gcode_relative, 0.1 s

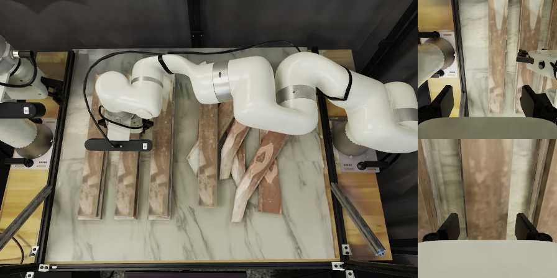R 12 201 58, 0 12 -99, -1 99 12, 72. L -1 350 299, 0 0 -100, 0 -100 0, 88. Camera -343 -59 954, 34 0 -94, -1 -100 -1

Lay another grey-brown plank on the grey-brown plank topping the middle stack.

T1 G91 G1 X-0.6 Y-16.7 Z21.7 A0.0 B0.0 C0.0 S88.4
T2 G91 G1 X0.0 Y0.0 Z0.0 A0.0 B0.0 C0.0 S88.6
